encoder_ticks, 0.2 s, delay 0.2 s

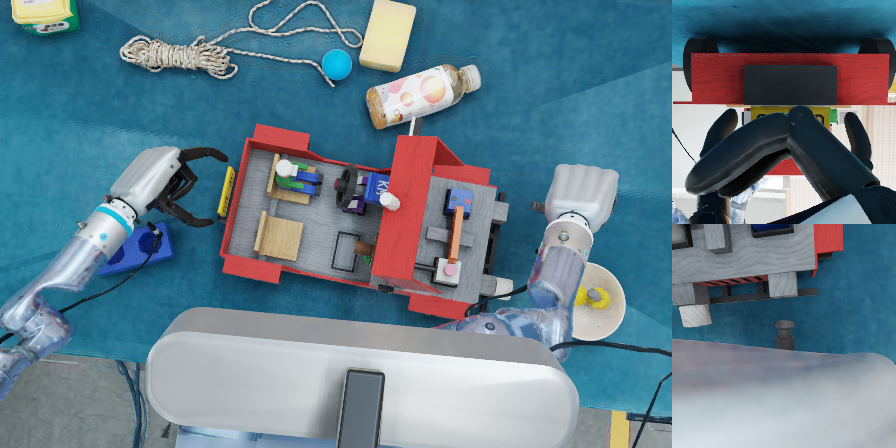R joints 120 -95 -60 -103 20 39 9, 441 -295 126, -9 18 -98, 98 -16 -12, 29, tips -31 98 112, -51 120 134, -53 87 95, -55 85 65, -70 83 53. L joints -9 -97 -58 -74 -16 -13 99, 420 212 93, -8 -94 -34, 100 -9 -1, 87, tips 29 83 135, 43 155 140, 38 76 82, 48 74 63, 62 70 51. Camera 222 6 1112, 17 2 -99, 12 -99 0
3415,970,1371,878,2277,2489,2154,29,-31,98,112,-51,120,134,-53,87,95,-55,85,65,-70,83,53,1941,947,1393,1205,1864,1897,3179,87,29,83,135,43,155,140,38,76,82,48,74,63,62,70,51

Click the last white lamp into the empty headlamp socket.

3344,854,1389,920,2324,2623,2173,0,-32,98,112,-51,120,134,-53,87,95,-55,85,65,-70,83,53,1941,947,1393,1205,1864,1897,3179,94,29,83,134,43,154,140,38,76,82,48,74,63,62,70,51
